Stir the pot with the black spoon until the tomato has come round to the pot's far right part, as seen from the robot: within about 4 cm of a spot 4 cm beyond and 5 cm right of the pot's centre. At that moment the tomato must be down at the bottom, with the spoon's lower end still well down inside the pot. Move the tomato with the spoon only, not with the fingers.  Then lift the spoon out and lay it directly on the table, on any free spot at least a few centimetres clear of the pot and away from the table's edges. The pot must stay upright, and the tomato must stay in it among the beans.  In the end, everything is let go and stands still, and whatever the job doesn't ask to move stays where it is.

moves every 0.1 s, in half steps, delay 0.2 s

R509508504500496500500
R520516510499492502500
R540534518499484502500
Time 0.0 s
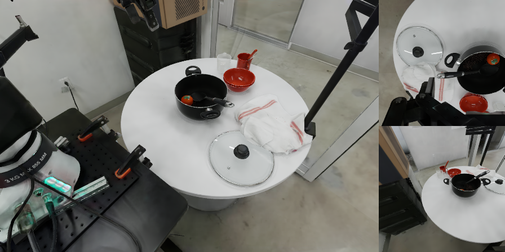C550 R473547359524597502441513579088e373460276

R559550525499476504500
R565554525498474506500
R573560528495472507500
R579558533495468507500
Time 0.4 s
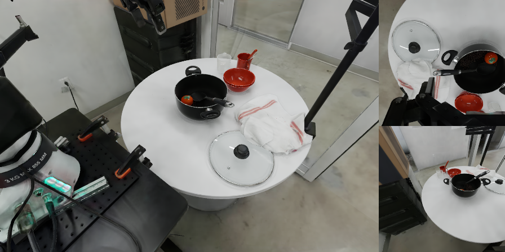C550 R478552362523597506434511574088e379457279

R584558537495466507500
R570544530494474504500
R572546530494474504500
R575550534494470504500
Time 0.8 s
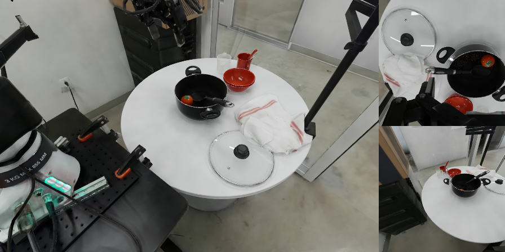C550 R486560365520598508425510565088e390453286

R580556538496466505500
R584562539496462505500
R585568542495462507500
R581564540496464505500
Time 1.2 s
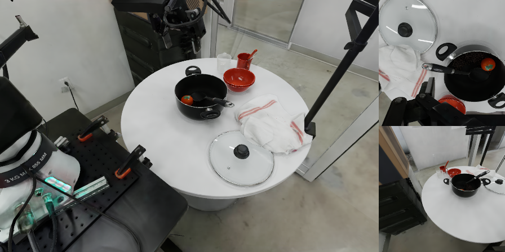C550 R495568369516598509415510551088e404451297

R583566541496462505500
R583568541496460505500
R576560536496464505500
R576564536494462504500
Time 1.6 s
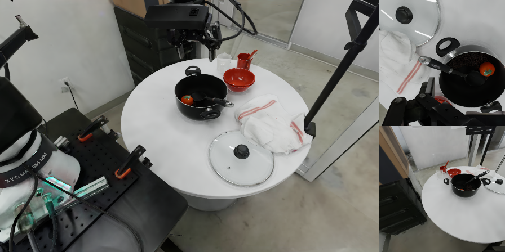C550 R504578373511599510406508534088e416452308

R578568537494458504500
R567556533497466503500
R567562531497462503500
R570566530494458504500
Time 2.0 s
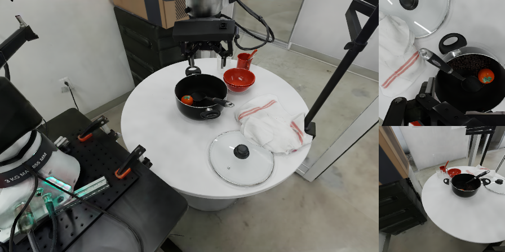C550 R512587377507599509401506516088e426456319

R557550524497466503500
R556556526496464505500
R554560527495458507500
R553566529495452507500
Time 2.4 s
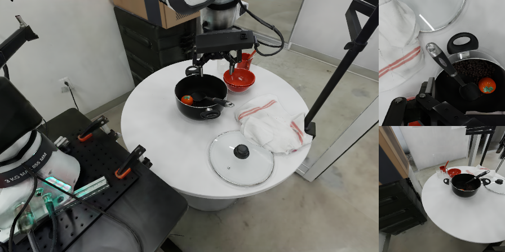C550 R519596380506600506400506497088e435461328

R555570530493450506500
R549572528493448506500
R544568524493450506500
R536550518494462504500
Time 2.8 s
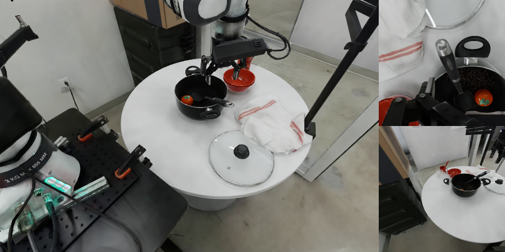C550 R524605383503600504404504473088e442468333

R532542512494468504500
R527534508495472502500
R523528507497474503500
R521524506497478503500
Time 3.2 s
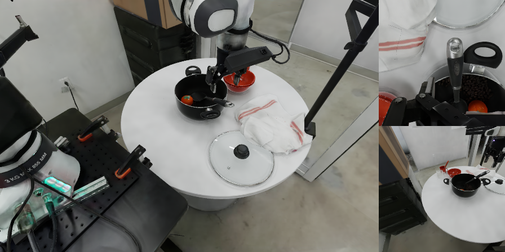C550 R527613384501600502410502457088e448474337

R519516505497484503500
R517514505497490501500
R516514504499494502500
R514516503
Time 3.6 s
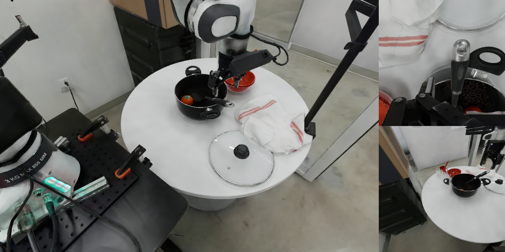C550 R528617385501600500413501450088e451477339

R514518503
R514516503
R516510504
R517504507
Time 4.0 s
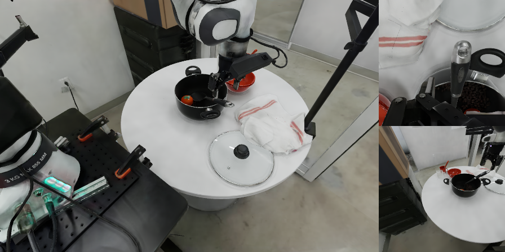C550 R528619385500600500413500450088e452478339

R517500507
R515500506
R516500504
R514500503
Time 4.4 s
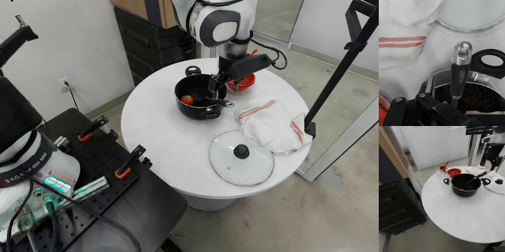C550 R529620385499600500413500450088e452479339

R510502502
R504502501
hold
hold
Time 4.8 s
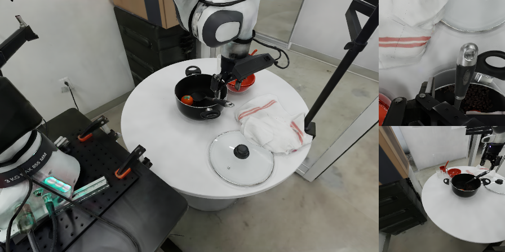C550 R531620385500600501414500449088e453479339

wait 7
R498512499
R496524500
R496540500
R497550503
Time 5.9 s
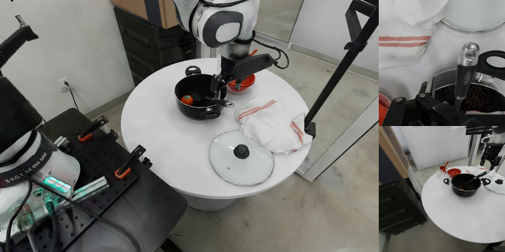C550 R530621385500600500414500449088e454480339

R500550506
R505546508
R507538509
R510530508
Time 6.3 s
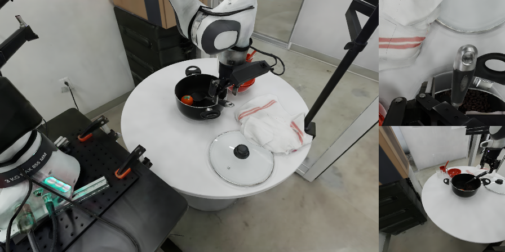C550 R528626385498600499414498448088e455483341

R510526508
R510524508
R510524508
R508522507
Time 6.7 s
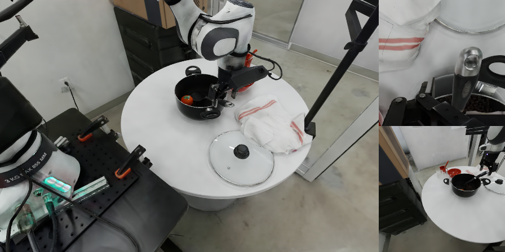C550 R528631385498600499415498448088e457485342

R509518506
R509512506
R509508506
R508506507
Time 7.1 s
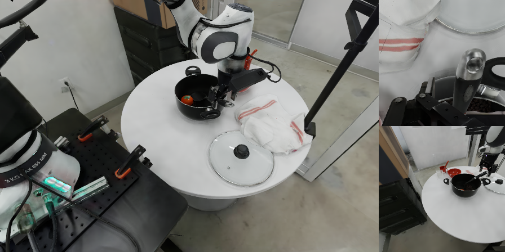C550 R528633385498600499415498448088e458487342

R508504507
R507504505
R503504503
hold
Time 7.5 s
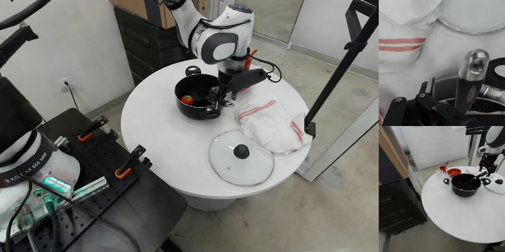C550 R529633386499600500414499448088e458487342

hold
hold
hold
hold
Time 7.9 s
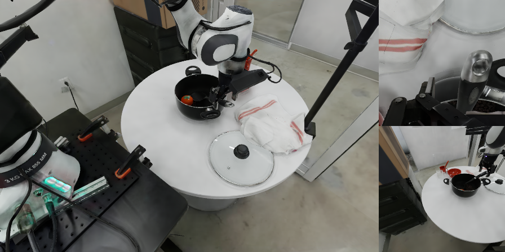C550 R529634386500600500414500448088e458488342

R500500500500502500460
R500500500500502500460
R500500500500500500460
R500500500500500500460
R500500500500500500460
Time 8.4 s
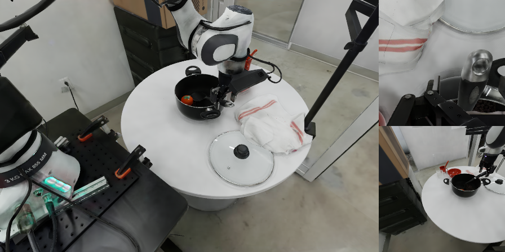C550 R529633386500600500414500449066e458488342

R500500500500500500460
R500500500500500500460
R500500500500500500461
R500500500500500500470
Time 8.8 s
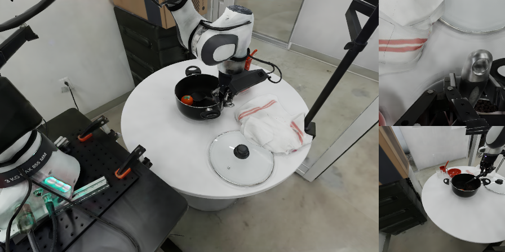C550 R529633386500600500414500449030e458488342

R500500500500500500476
R500500500500500500476
R500500500500500500476
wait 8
R501488498494502498490
R500474494491504496490
R504440491480508490490
R503404488471512486490
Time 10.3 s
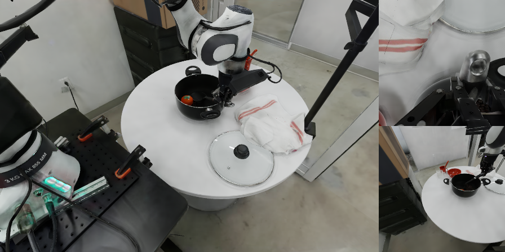C550 R530633386501600500414500450024e457487343

R494370487462516483490
R485348488456520481490
R470346484452522479490
R457354479452522481490
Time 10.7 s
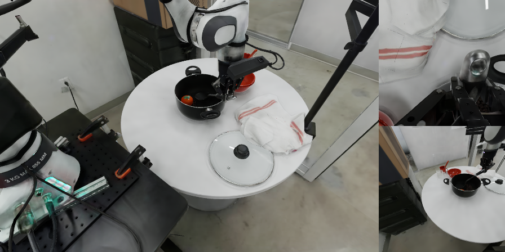C550 R531621387508599485410500456024e449483348

R436372473450522480490
R421386467450522480490
R414410468453522482490
R412426472455520483490
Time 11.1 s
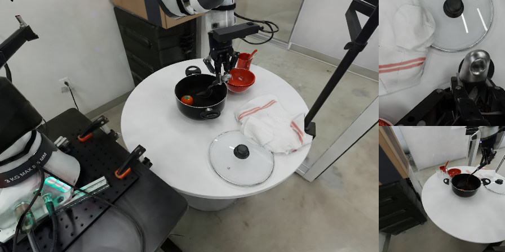C550 R522603387513591461406499465024e436476351

R425440473461516485490
R427448482463516485490
R428454491462516487490
R444460495466514487490
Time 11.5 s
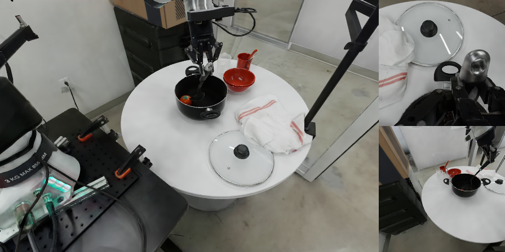C550 R509596387514583445404498473024e429474353

R453478510470512488490
R460496521472512489490
R461504528478522491490
R461508534485534494490
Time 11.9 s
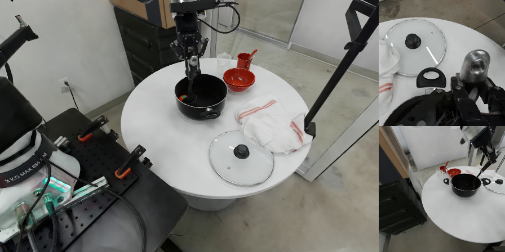C550 R497593389512573433402498480024e424477358

R462504537491546496490
R465496536493552497490
R469492535494556498490
R472490534494556498490
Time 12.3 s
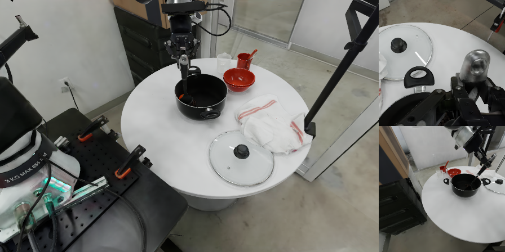C550 R489595394501570428400499498024e425483363

R475490535494558500490
R475490537494558500490
R478492541494558500490
R481492544494558500490
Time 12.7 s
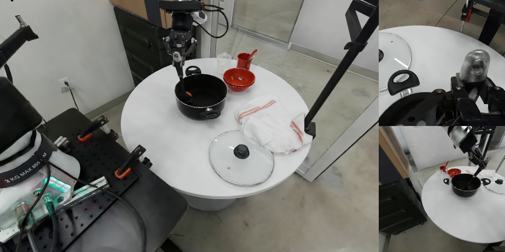C550 R483595400481570431403499526024e429490366

R484490547494556500490
R487490549494556500490
R489488549494556500490
R494488549494556500490
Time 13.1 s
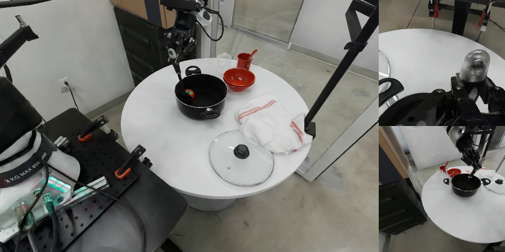C550 R479595407462570439414498552024e435496368

R498488549494556500490
R500488549493558502490
R503486548493558502490
R507486548493556502490
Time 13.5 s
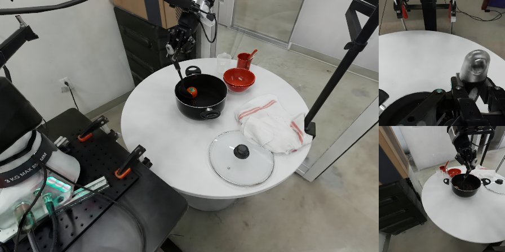C550 R477596415446570453432498573024e440501367

R510486547493556502490
R512486547491556501490
R516488547493556502490
R522490549493556502490
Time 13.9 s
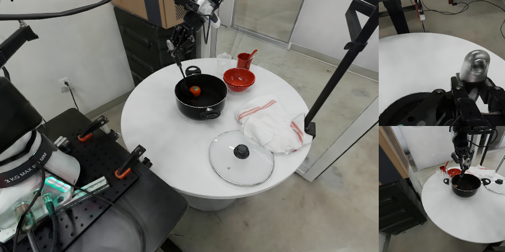C550 R477595423435569469455497589024e445504366

R527492547493558502490
R529492546493558502490
R533494543496558500490
R532494540495558502490
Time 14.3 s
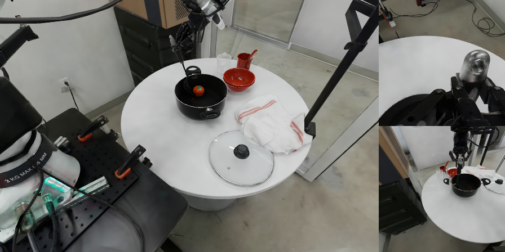C550 R480595431428569488481498598024e449504364

R529492535495558502490
R529488531494558504490
R530484527494558504490
R534480524497558503490
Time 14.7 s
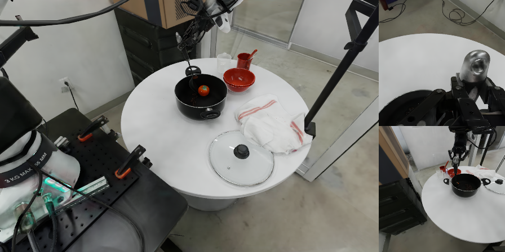C550 R486596439428569507508498600024e451504362

R535482520497558503490
R536480518499560504490
R538482513499560504490
R538482508499558504490
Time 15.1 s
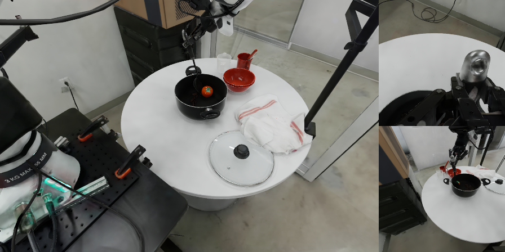C550 R491596444432569524532499595024e451501360

R538482502499558504490
R539482498497558503490
R541482494497558503490
R540482490497558503490
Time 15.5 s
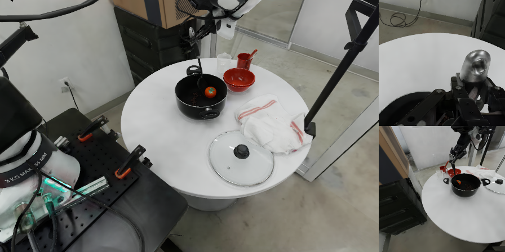C550 R500596449443569545560498580024e450496358

R537482487499558504490
R534482483499558504490
R531482480498556506490
R531484476498556506490
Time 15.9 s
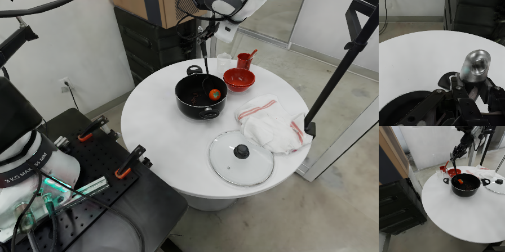C550 R509596450458568560580498559023e448491356

R531484471497554503490
R525484469497550503490
R516484470497540503490
R509484471499534504490
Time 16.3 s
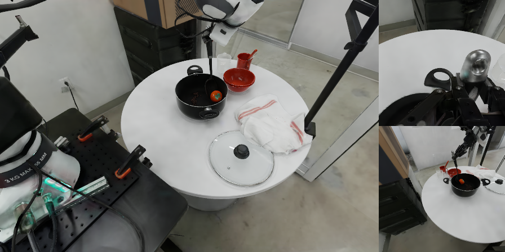C550 R517596449475568569593498536023e446487355

R502484473500530506490
R499484474500528506490
R499484474500526506490
R494484478498518506490
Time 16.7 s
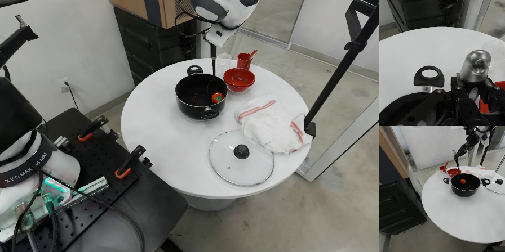C550 R521596447486568572598498521023e444485354

R492484477499516504490
R492484476499516504490
R489484479500512504490
R486484482500508504490
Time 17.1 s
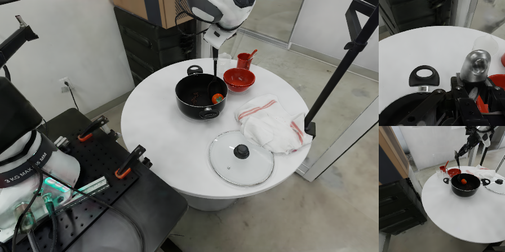C550 R523596445491568572599498514023e443484354

R483484483500506504490
R482484485500504504490
R482484485
R484484487
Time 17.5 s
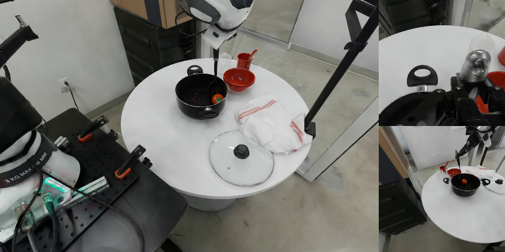C550 R523596445493568573599498511023e443483353

R485484488
R490488492
R494492493
R500498496
